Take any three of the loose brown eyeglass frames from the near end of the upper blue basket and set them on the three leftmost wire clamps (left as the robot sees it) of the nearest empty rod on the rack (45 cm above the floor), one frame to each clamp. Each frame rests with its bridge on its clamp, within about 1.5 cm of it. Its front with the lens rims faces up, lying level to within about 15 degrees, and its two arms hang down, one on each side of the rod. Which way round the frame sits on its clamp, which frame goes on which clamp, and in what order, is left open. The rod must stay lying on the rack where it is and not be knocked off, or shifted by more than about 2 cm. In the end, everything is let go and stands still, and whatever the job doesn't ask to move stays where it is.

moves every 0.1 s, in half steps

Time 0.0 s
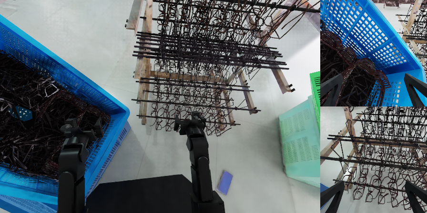C561 R546647321492539592600500509099e568656206 L431642310493533594600499508099e430656192

R470494495498492498460 L489476487506500501500
R443488490497484494460 L481452472512500499500
R450488493498488496460 L481458474510500501500
R450476495502488496463 L475458469510498503500
R440474494499486494479 L476446465514500501500
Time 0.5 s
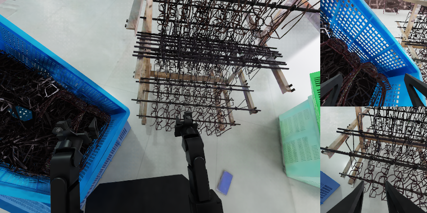C561 R536648319485545588598496519031e567656208 L428634306493526596600497508099e428656189

R426472492499482494494 L468432456516500504500
R446472496504488498500 L475450469512500505500
R450476495502488498500 L479452470512500503500
R441480490499484494500 L478446463514500501500
R426470492501480494500 L469434454516498504500
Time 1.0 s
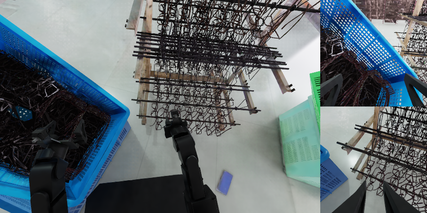C561 R522646317475549584594493532027e564657213 L422621298493516599600497507099e423654184

R448472495502488498500 L477450467512500503500
R450476495500488496500 L479450470512498503500
R441480490499486494500 L476444463514500501500
R426470492500482496500 L471432455516500504500
R448476495500488498500 L477454467509498507500
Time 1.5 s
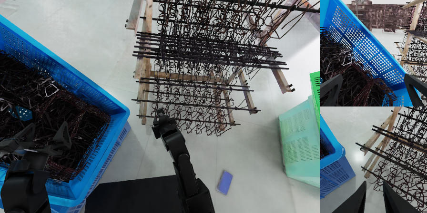C561 R508642315468553579589490544027e559657219 L416609291493505600600497507099e418651179

R448478495500486496500 L485462474510498505500
R439482490499484494500 L487464474510500501500
R430478493500484496500 L485462472508500503500
R450484495500488498500e490494533 L488470479506500505500
R464492496498490496500e501492530 L495484487
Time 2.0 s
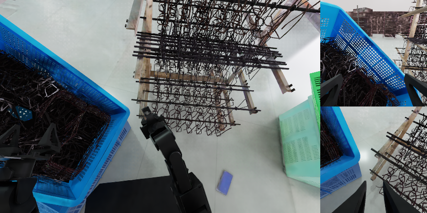C561 R495637313460554574583487554027e555656226 L413601287493499600600498507099e415650177

R468500497496490496500 L499496492e509502495
R470500497496492498500 L501498492e513504495
R472500497496494498500 L499498494
R472498497498494498500e501494524 L502500496
R474496497500494498500e505492525 L502500496
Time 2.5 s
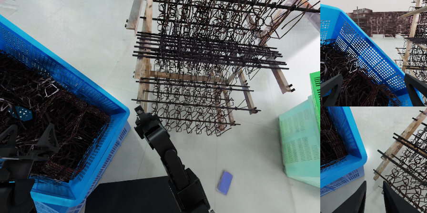C561 R489636312458556571580486559027e554655231 L413601286493498600600500507099e415650177

R480500498498492498500 L502500496
R488504499496496498500 L502500496
R488504501498496496500
R488502499
R494502501
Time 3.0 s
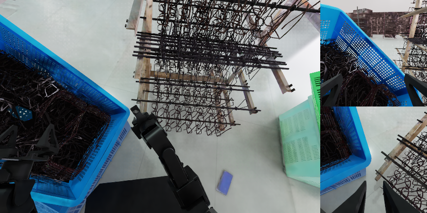C561 R486636312456558569578486561027e554654234 L413601286493498600600499507099e416650177

R496502502e509496511
R496502502e511496511
R498504500
R502506500
R500506500
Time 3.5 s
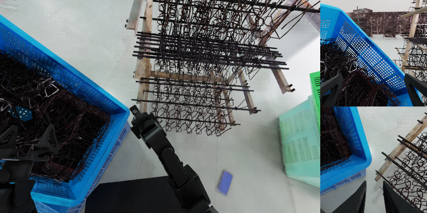C561 R486636312456558569578486561027e554654235 L413601286493498600600499507099e416650177

R500504500
hold
hold
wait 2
R488498501500498502500e497498508
R454498501499488506500e491492527
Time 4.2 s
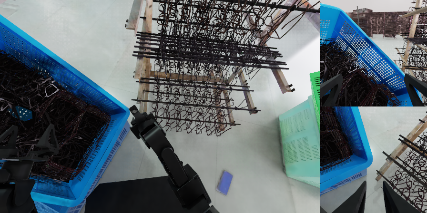C561 R484636312454558567576487563027e554653237 L413601286493498600600499507099e416650177

R407496502497476508500e482482554
R371500500495470508500e471468581
R348502496495466508500e462456597
R335514485492462501500e451442605
R345530486490464495500e446428609
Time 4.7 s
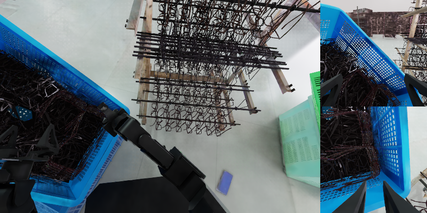C561 R450636310432556547556497583027e548642258 L413601286493498600600499507099e416650177

R364542494493470489500e446416607
R395558507494480481500e447408599
R425566522497490476500e447402587
R453562543503498474500e450404573
R478552558507502475500e455410560
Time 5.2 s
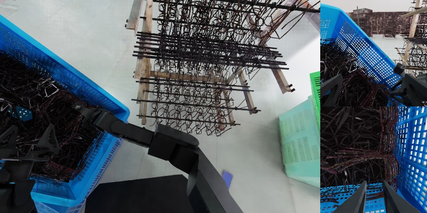C561 R429648314436568537544493589027e537620280 L413601286493498600600499507099e416650177

R495540562508506479500e463422544
R502524555508508485500e471440529
R501514532505504490500e480466516
R493504507e485488504
R489500493
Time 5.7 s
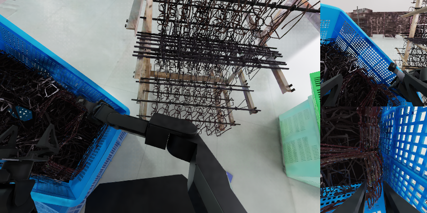C561 R431654325445572543548485587027e532608287 L413601286493498600600499507099e416650177

R485496488
R487496489
R487498489
R487496489
R489498491
R493500493
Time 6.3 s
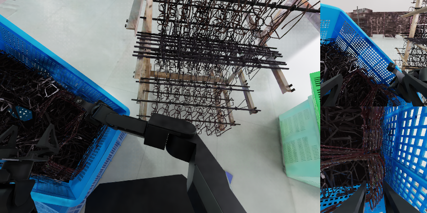C561 R430653324444571542547485587027e531608287 L413601286493498600600499507099e416650177

R498502498
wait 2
R496506502500502498500
R490510503
R492508501
R496508504
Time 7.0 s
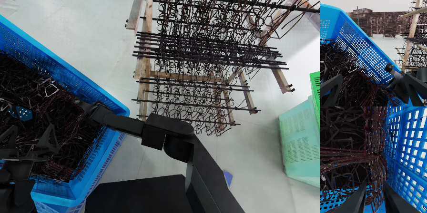C561 R428654324444572542547485587027e529608286 L413601286493498600600499507099e416650177

R497512508502502498500
R493514507
R494510501
R496510502
R498512504
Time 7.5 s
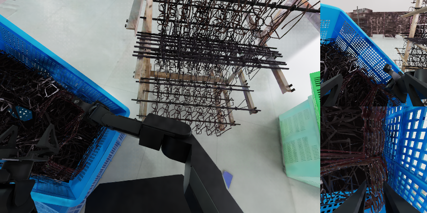C561 R426655325445571543548485586027e527608286 L413601286493498600600499507099e416650177

R498512502
R500508500
R500506498
R502506498
R502506498
R502504500
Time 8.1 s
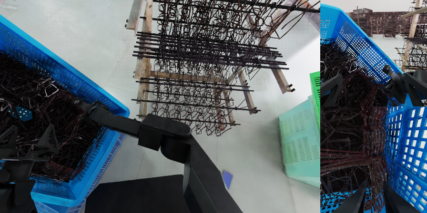C561 R426656325445572543548485586027e526608286 L413601286493498600600499507099e416650177

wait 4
R498502498
R498506496502500498500
R496506496
R495506493
R494500497500500500495
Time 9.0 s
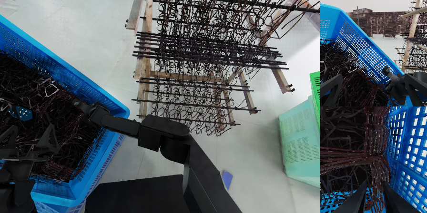C561 R426658325446572544547483586026e526609285 L413601286493498600600499507099e416650177

R496500498500500500495
R498498498500500500490
R498498500500500500490
R498498498500500500490
R498500498500500500493
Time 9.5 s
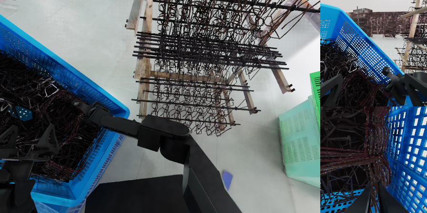C561 R426658325446572544548483586009e525609285 L413601286493498600600499507099e416650177

R498498500500498500495
R498498498500498500495
R500498500500500500495
hold
hold
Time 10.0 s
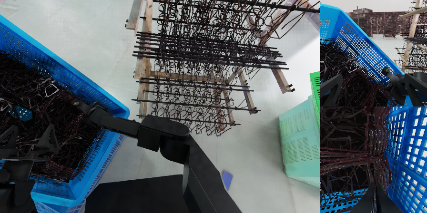C561 R425658325446572544548483586003e526608285 L413601286493498600600499507099e416650177

hold
R500498500500500500505
R504488498
R507480495
R515460490
R523442490
R529420493508496505500
